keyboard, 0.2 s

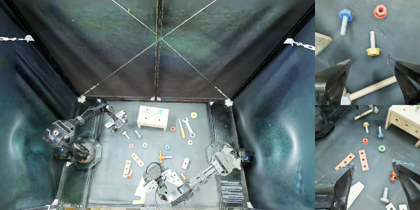R -15 970 100, -45 58 68, 83 0 56, 59. L -213 1152 381, 37 87 -33, -73 5 -68, 59. Camera 1240, 2 90 44, 100 -3 0

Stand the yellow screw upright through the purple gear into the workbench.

R> s1 L> a1 f7 k1 l1
